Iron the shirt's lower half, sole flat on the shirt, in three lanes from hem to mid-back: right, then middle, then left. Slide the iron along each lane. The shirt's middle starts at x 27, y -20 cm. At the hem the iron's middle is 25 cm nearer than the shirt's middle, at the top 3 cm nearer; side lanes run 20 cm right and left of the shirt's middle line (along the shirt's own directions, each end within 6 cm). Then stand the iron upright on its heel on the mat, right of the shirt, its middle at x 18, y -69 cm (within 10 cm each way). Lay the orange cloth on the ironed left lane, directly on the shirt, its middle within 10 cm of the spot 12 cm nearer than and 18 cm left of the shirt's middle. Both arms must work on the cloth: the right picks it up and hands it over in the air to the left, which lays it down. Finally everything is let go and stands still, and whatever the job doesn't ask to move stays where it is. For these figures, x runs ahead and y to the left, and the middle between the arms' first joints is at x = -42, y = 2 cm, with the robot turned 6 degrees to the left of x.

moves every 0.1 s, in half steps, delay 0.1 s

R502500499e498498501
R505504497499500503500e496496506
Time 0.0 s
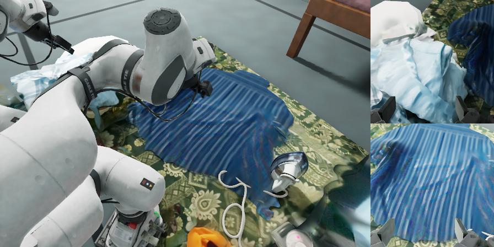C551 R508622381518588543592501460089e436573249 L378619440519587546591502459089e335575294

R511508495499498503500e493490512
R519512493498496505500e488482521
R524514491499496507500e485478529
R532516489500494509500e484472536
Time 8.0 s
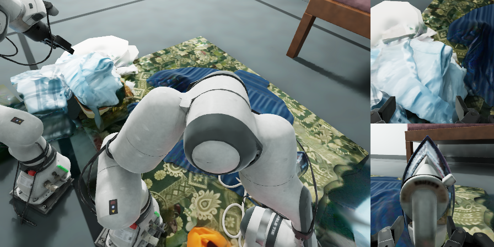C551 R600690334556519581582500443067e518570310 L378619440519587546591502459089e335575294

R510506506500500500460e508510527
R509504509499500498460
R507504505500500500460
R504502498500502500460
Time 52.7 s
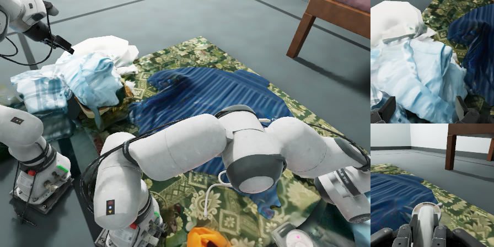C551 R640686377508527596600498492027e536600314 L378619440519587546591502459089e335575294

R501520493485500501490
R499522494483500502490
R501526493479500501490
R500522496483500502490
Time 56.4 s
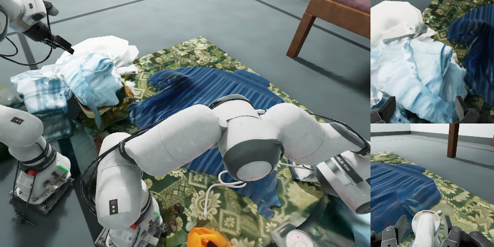C551 R639685377507538592600500493060e533594317 L378619440519587546591502459089e335575294

hold
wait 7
R500494496489500501500
R500490491481500502500
R501482488469498504500
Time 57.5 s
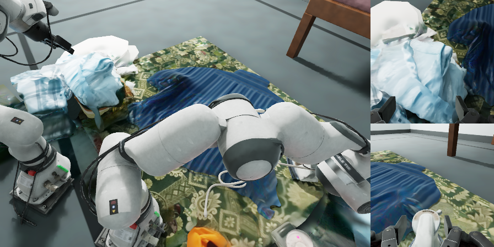C551 R639684376506544590600501493060e532592319 L378619440519587546591502459089e335575294

R500482487464496504500
R501486484462498505500
R500488487462498505500
R500496491461498503500
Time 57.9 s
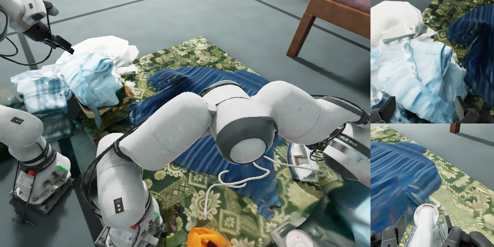C551 R639680373503563578600502494060e528587323 L378619440519587546591502459089e335575294

R501498497463500502500
R501500497463500502500
R500500496461500503500
R503496496461500503500
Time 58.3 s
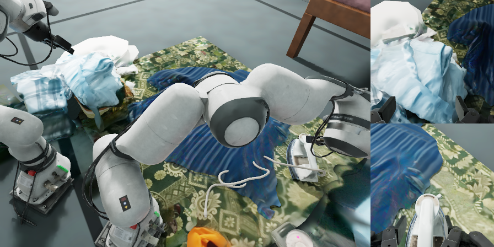C551 R639679372501584555600502494060e524585331 L378619440519587546591502459089e335575294

R504498498461498503500
R504500494461498503500
R504498494463500502500
R503496496463500502500
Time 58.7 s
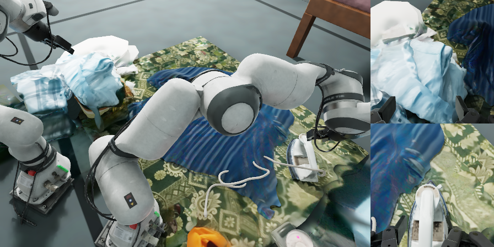C551 R639679372500594533600502494060e523587338 L378619440519587546591502459089e335575294

R501498497461498503500
R503498496468500502500
R503496496474500501500
R504496494487500502500
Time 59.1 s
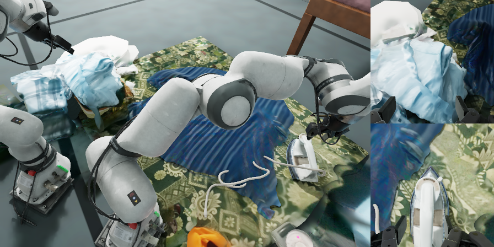C551 R639678371498600508600502494060e523592343 L378619440519587546591502459089e335575294

hold
R504502498
hold
R500502504
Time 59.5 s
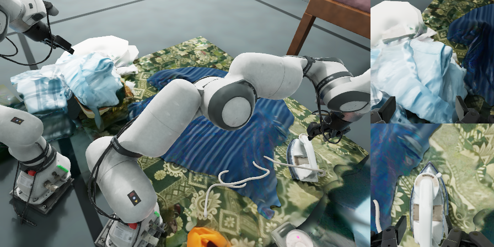C551 R639678371497600506600503494060e524594343 L378619440519587546591502459089e335575294

hold
hold
hold
hold
